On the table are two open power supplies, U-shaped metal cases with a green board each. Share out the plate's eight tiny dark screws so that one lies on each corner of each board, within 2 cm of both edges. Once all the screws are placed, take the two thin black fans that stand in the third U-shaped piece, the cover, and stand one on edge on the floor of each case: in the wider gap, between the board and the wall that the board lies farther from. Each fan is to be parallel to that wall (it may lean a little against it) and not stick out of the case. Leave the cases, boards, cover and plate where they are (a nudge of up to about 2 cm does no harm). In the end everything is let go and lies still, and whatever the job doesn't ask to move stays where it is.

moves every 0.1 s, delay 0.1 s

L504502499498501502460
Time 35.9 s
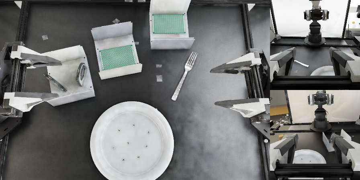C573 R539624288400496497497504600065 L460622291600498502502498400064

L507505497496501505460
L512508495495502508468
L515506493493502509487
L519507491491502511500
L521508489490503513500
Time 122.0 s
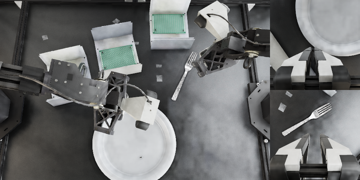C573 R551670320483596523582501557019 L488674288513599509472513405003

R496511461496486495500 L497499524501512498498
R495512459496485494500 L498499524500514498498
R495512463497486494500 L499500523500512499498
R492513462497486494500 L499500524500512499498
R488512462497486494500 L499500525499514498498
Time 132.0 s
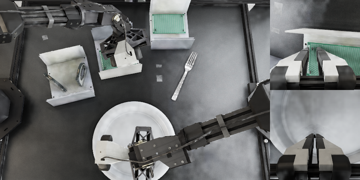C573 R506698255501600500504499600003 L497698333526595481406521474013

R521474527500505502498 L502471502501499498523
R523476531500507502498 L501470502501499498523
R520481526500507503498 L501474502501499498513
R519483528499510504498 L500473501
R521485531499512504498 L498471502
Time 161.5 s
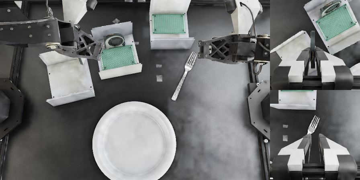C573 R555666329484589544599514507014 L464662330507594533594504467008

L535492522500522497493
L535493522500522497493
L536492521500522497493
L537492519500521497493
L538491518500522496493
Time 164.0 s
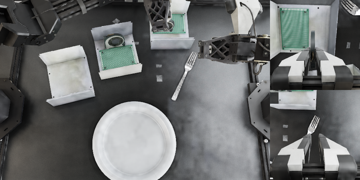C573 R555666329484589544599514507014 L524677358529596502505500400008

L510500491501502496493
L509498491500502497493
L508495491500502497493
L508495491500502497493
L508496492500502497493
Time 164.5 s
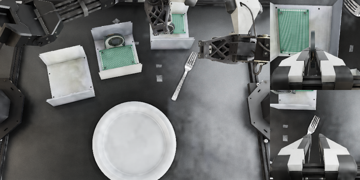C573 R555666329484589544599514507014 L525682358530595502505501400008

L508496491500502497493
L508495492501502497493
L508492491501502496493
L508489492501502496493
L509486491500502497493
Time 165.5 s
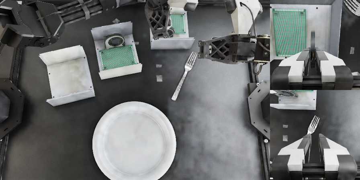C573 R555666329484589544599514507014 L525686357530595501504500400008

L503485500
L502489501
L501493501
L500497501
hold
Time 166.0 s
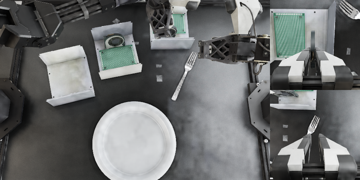C573 R555666329484589544599514507014 L527682356532595502503501400008

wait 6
L500504498
L501507497
L501511496
L501513494
L500516493
L499516494
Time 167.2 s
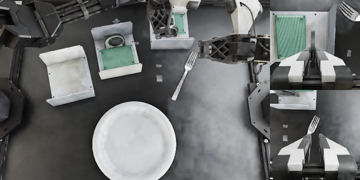C573 R555666329484589544599514507014 L528683356534594503503502400008

L498518495
L498517495
L498514496
L498513496
L498513495
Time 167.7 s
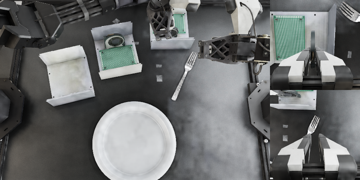C573 R555666329484589544599514507014 L528684356534594503503502400008

L497514495
L497514495
L498512496
L499509497
L499507498
L499507500
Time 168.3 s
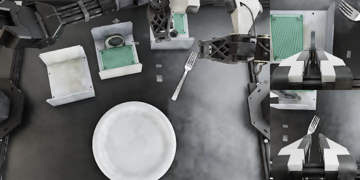C573 R555666329484589544599514507014 L528686354533594502503501400008

L499506500
hold
hold
hold
L500500501500500500514
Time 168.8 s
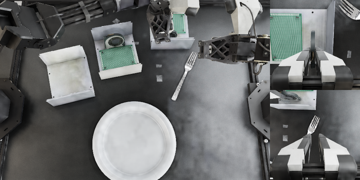C573 R555666329484589544599514507014 L527687354533595502503501400008

L500499501500500500509
L500500501500500500506
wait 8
L500497500
L501495500
L501493500
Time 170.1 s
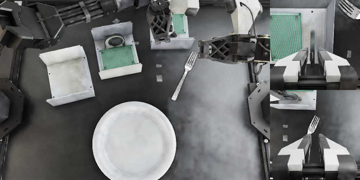C573 R555666329484589544599514507014 L527688354532595501503501400017

L501490500
L500489500
L500487502
L501483502
L501480501
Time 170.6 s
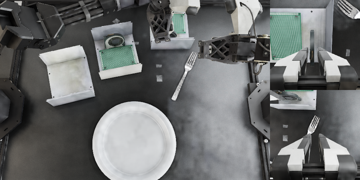C573 R555666329484589544599514507014 L527686354531595501502500400017

L501476501
L501473501
L501467501
L501462502
L501459502
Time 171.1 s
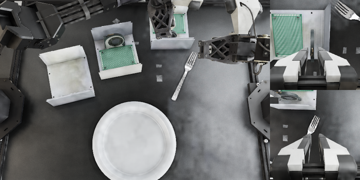C573 R555666329484589544599514507014 L527679354531595500502500400017

L501458502
L500463502502499498522
L500470501501499498522
L500480500501500498513
L501487500
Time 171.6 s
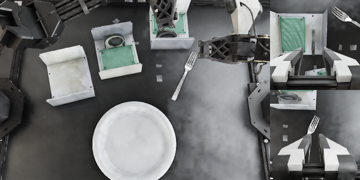C573 R555666329484589544599514507014 L527668354532595501503500400037

L500491501
L500492500
L500492500
L500492500
L500493500
L500493500
L500493501
L500496500
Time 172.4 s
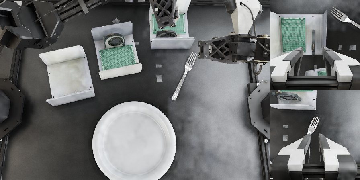C573 R555666329484589544599514507014 L528666354532595501503501400038

hold
hold
hold
L499502499
hold
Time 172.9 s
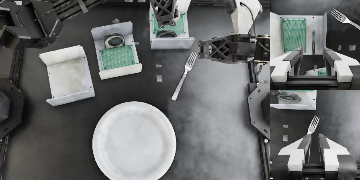C573 R555666329484589544599514507014 L528665354533594502503501400038

hold
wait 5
L495500499
L489500499
L481500499500499502500
L474500499500498503500
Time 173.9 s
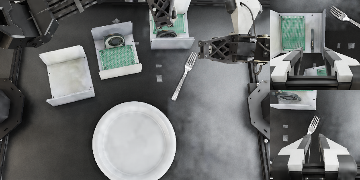C573 R555666329484589544599514507014 L525665353532595501503501400038

L465502501500496505500
L459503502500494507500
L471503503500495505500
L470506502500495506500
L464508501499494507500
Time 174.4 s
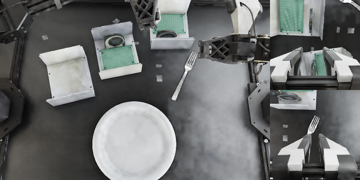C573 R555666329484589544599514507014 L512664352526597503507501400038

L463507501499494508500
L461509503499493508484
L459512501499493509484
L462514501499493509490
L466518501499494507500
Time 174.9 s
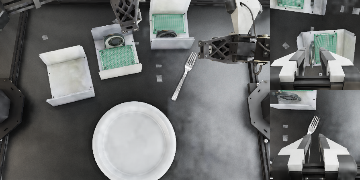C573 R555666329484589544599514507014 L496666350516599504515501401023

L469521501499495506500
L474521502499496505500
L481521502499497504500
L486521502499498503500
L490520502
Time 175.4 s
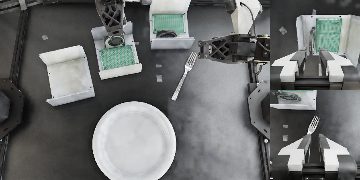C573 R555666329484589544599514507014 L486671350510599504520501402022

L491518503
L493515503
L494515503
L495515502
L496515503
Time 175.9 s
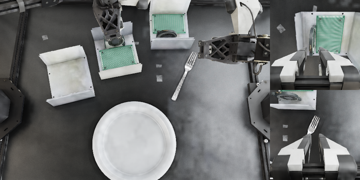C573 R555666329484589544599514507014 L484675349510599504521501402022

L496516503
L497514503
L496513502499500503500
L497512502499500503500
L496511502499500503500
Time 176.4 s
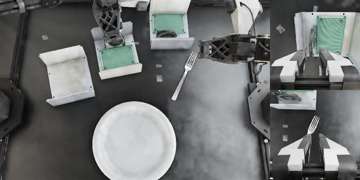C573 R555666329484589544599514507014 L484676350511599504521502402022

L496511502499500503500
L496512502499500503500
L497511502499500503500
L498509501
L499505501
L500503500
hold
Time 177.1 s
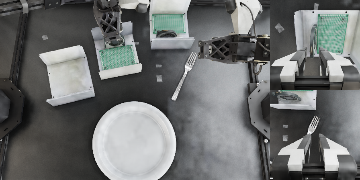C573 R555666329484589544599514507014 L483679350508600503521502402022

hold
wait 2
L500504501
L500508501
L500512501
L500513500
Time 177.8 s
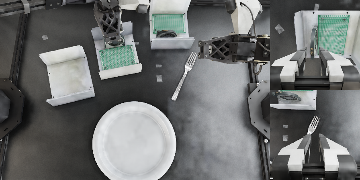C573 R555666329484589544599514507014 L483681350508600504521502402022

L499512500
L499510499
L499509499
L499509499
L499510500
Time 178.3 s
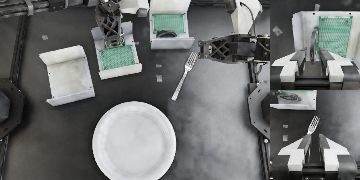C573 R555666329484589544599514507014 L483685351508600504521502402022

L499509499
L499505499
L499503499
L498502499
L498502499
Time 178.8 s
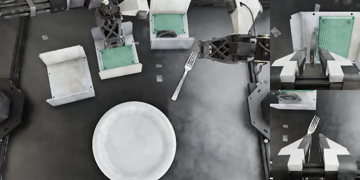C573 R555666329484589544599514507014 L483687351508600504521502402022

L498501499
hold
L500500499499500500478
L500500500500500500478
L500500500500499500490
L500500500500499500493
L500501500500500500493
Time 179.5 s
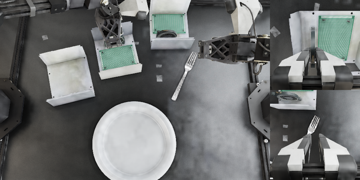C573 R555666329484589544599514507014 L483688350508600503521501402008

L500499500500500500493
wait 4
L500500500500500500514
L500500500500500500510
L500500500500500500508
hold
hold
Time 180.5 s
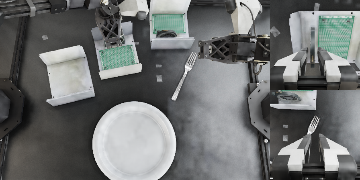C573 R555666329484589544599514507014 L483688350508600503521501402017

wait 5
L500498500
L500497500
L501493501
L501491501
L502488501
L503485502
L504480504501499497500
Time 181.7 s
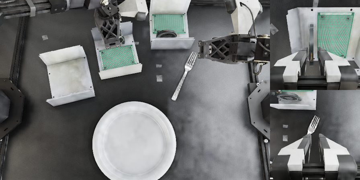C573 R555666329484589544599514507014 L481688349505600502521500402017

L506476504502500497500
L506471504502500497500
L506468504502500496500
L506464503502500496500
L506461503502500497500
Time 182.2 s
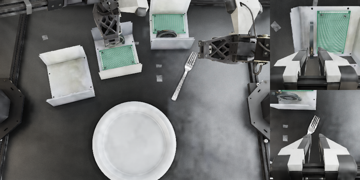C573 R555666329484589544599514507014 L481682350505600501521500402017

L506460503502500497500
L505458503502499497500
L505464502502500497521
L504469502502500497521
L504477502502500497512
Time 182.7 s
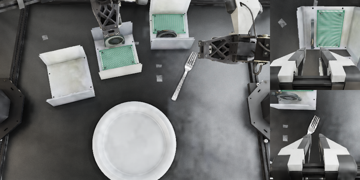C573 R555666329484589544599514507014 L482670350505600501521500402031

L504482502502500497500
L505486502502500497500
L505486502502500497500
L505487501502500497500
L504490501501500497500
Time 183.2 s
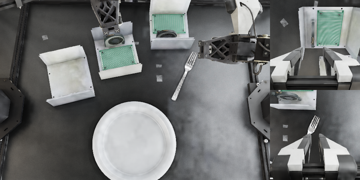C573 R555666329484589544599514507014 L482667350506600502521501402038

L502494500
L502497500
hold
hold
hold
